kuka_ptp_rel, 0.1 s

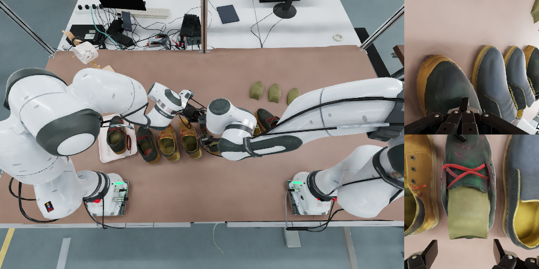R joints 55 11 11 -130 0 140 51, 203 -41 128, -5 -2 -100, 28 -96 0, 79. L joints -60 26 11 -123 -94 143 25, 357 8 87, -11 -70 -70, 21 -71 68, 0. Camera -48 16 931, 35 1 -94, 0 -100 -1

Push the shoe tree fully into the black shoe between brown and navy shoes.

R: PTP_REL {A1 -0.03, A2 0.17, A3 -0.02, A4 0.24, A5 0.00, A6 -0.29, A7 -0.05}
R: GRIP(38.0)
L: GRIP(0.3)
